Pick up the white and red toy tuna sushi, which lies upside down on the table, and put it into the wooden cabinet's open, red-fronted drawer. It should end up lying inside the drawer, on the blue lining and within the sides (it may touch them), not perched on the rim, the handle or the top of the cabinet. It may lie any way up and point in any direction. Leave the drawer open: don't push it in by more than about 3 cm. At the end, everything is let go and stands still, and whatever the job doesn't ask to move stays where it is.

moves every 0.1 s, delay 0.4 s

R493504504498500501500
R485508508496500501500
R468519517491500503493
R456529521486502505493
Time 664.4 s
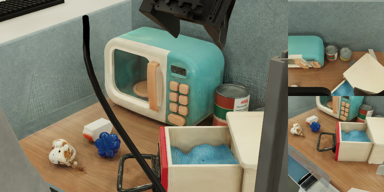C526 R520555411546566560579502438074

R450540526483503506492
R451545527481506506500
R454547526481507505491
R455548527482508504500
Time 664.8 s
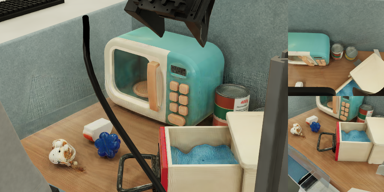C526 R509558417541570559582499443065

R460551526483508504493
R463554525484507504500
R475552518486506503500
R483549512488505502500
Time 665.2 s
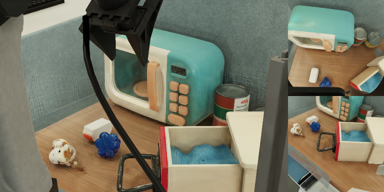C526 R490572427534584543584493446052

R493537506492505501500
R498527504496504500500
R500517502498502500500
R500513498497502499500
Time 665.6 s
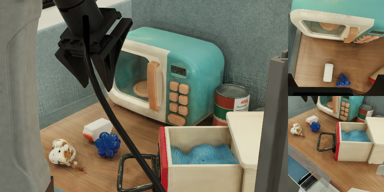C526 R480588434532591528583488445050

R500513495496501499500
R500513495496501499500
R500514495496501499500
R500514495495501499500
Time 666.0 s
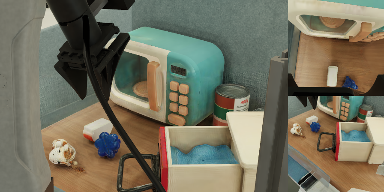C526 R479592437531591527582489444050

R500513494495501499500
R500510494496500500500
R501505495
R501503495
R501503495
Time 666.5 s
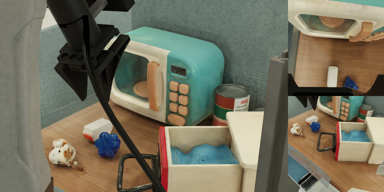C526 R479593437532591526581488443050

R500503496
R500502497
hold
hold
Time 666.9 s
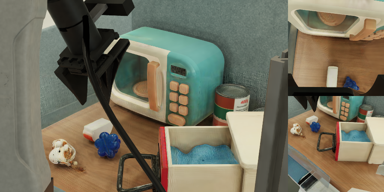C526 R479594436532591525581487443050

hold
R501508502501500499500
R503516505503500498500
R505526509505501497500
R507531511505501496500
R507530509503501496500
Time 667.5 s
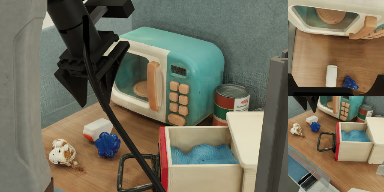C526 R479596435532592524581486443050

R507526506502500496500
R505517506502500496500
R505510505502500497500
R504505504
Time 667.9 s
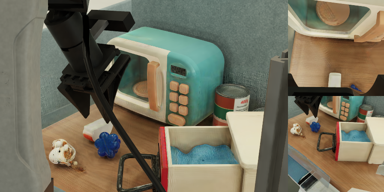C526 R480604439534589529581488442050

R503502503
R502501503
R502501503
R502501503
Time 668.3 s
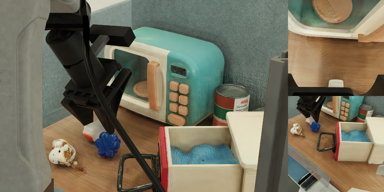C526 R481610440536588531580487441050

R501501502
hold
hold
hold
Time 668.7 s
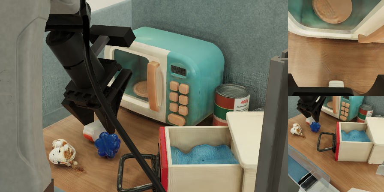C526 R481610440537588531580487441050

hold
R500499501500500500460
R500499501500500500460
R500499501500500500464
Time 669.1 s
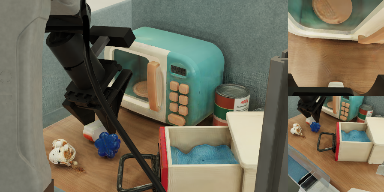C526 R482610440537587531580487441050

R500499501500500500476
R500499501500500500476
R500499501500500500476
R502489500
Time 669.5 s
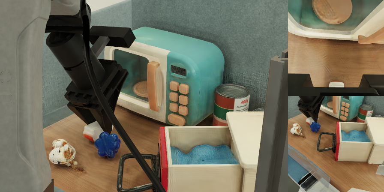C526 R482610440538587531580486441025

R503478499
R506453497
R508427500505498501490
R518408500511493502490
R525400497515487504490
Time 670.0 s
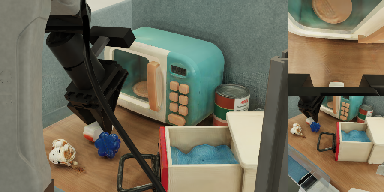C526 R482610439538588529580485442025

R535411482513483505490
R539426470510480506490
R544446460508477506490
R545458456508475506490
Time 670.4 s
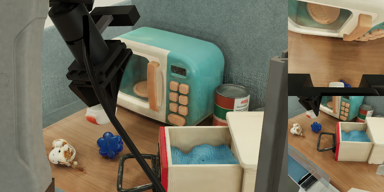C526 R487591433536589528582484445025

R545477453508473506490
R543495450507471505490
R532521457506473505490
R522537466506475504490
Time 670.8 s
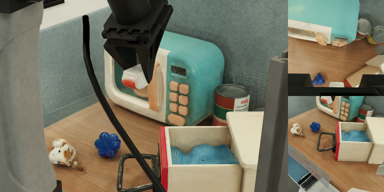C526 R505573420526589537589492455025

R509542482506480503490
R502541492505486501490
R496535499504491501490
R494533499503494502490
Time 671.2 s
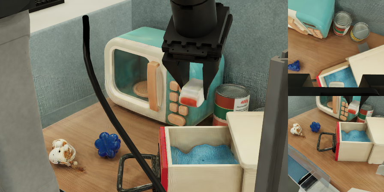C526 R520577404516589542595498468025

R494523498502497502490
R495516498502498502490
R496507499
R497503500
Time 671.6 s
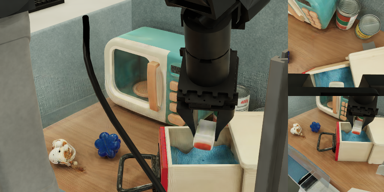C526 R523592401510588547598499481025

R497501500
R497501500
R497501500
R497501499
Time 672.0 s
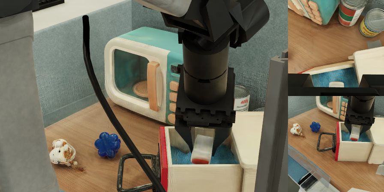C526 R522596401509588547598499483025

R498501499
hold
hold
hold
hold
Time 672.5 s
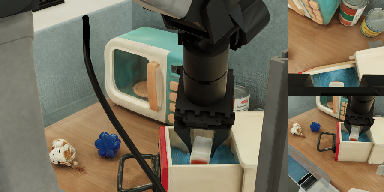C526 R522596401508588548599501483025

hold
hold
hold
hold
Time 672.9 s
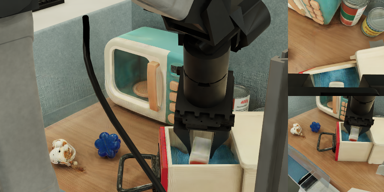C526 R522596401507587549599501483025

hold
hold
hold
hold
hold
R500499500500500500516
R500499500500500500516
R500499500500500500515
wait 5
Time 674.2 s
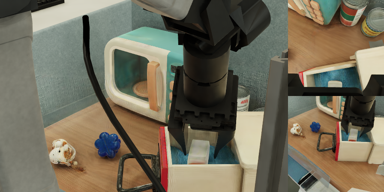C526 R522596401507587549599501483040

R500489500
R500478500
R503457503
R509439508503500496500
R511437510504500495520
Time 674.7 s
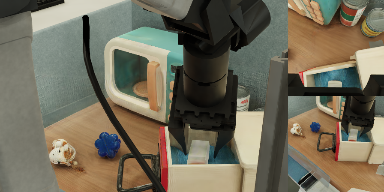C526 R521596400507587548599502483040

R511444509504501495520
R508462507503501496523
R506474506502500497512
R504484504501500498507
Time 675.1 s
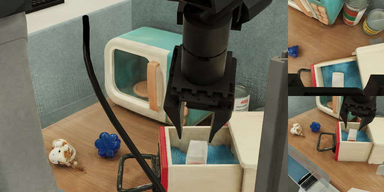C526 R520585399504589546598505483045

R504488504
R505491504
R504492504
R505492504
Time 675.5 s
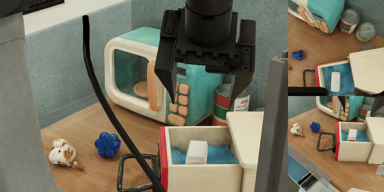C526 R521574400506588548599503483075

R504495503
R502498502
hold
hold
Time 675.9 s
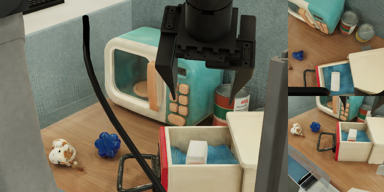C526 R521573400507587548599502483074

R500502500
R500503500
R500503500
R500503500
